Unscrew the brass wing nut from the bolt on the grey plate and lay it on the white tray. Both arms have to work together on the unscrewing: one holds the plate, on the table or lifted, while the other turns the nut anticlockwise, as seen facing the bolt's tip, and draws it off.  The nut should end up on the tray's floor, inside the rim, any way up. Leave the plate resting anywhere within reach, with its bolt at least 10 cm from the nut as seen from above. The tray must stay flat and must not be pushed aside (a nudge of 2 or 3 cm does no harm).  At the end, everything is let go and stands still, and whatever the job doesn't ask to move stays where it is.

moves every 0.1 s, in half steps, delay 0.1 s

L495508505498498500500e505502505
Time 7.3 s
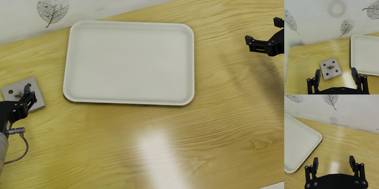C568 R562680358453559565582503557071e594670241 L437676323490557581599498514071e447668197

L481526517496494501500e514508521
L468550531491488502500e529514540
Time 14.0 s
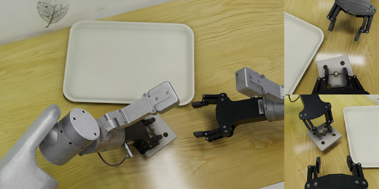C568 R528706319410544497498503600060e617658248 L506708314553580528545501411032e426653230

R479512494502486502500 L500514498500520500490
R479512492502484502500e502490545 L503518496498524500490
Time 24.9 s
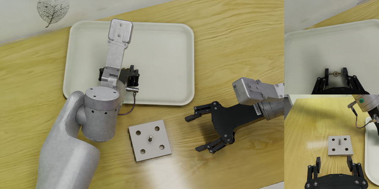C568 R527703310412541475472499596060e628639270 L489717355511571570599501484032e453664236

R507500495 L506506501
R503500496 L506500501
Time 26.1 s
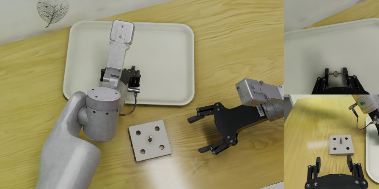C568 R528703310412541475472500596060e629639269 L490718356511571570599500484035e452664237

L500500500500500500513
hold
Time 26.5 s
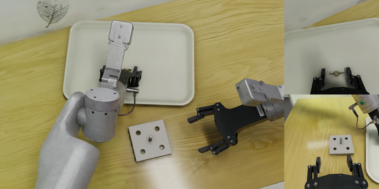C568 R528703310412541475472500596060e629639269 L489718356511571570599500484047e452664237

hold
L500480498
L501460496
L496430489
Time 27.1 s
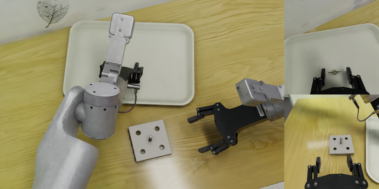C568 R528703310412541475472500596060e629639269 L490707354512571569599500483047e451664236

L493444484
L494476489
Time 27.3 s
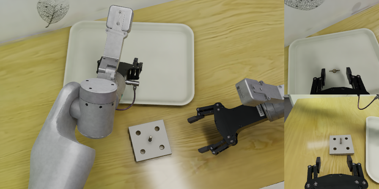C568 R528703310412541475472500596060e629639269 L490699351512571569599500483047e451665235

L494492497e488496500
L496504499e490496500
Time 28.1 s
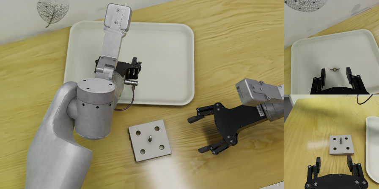C568 R528703310412541475472500596060e629639269 L489698351512571570599500484047e450664235

hold
hold
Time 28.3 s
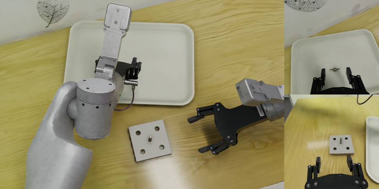C568 R528703310412541475472500596060e629639269 L489698351512571570599500484047e449664235

hold
hold
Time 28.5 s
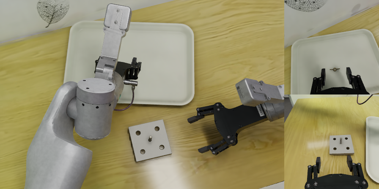C568 R528703310412541475472500596060e629639269 L489698351512571570599500484047e449664235

hold
hold
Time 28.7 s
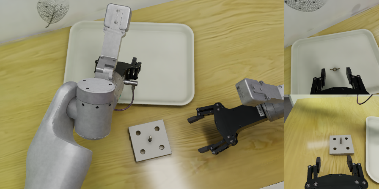C568 R528703310412541475472500596060e629639269 L489698351512571570599500484047e449664235

hold
hold
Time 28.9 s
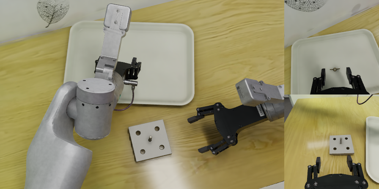C568 R528703310412541475472500596060e629639269 L489698351511571570599500484047e449664235

done
